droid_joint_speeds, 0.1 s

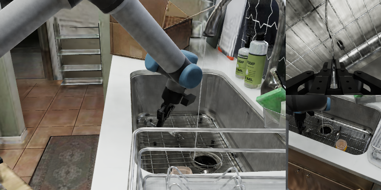R joints -200 -34 80 -118 -84 57, 658 -72 100, -26 22 -94, -95 -22 21, 4. Camera -108 -659 648, 68 61 -40, 66 -75 0

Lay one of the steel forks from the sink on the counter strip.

[0.00, 0.01, -0.01, 0.01, 0.00, 0.02, 1.00]
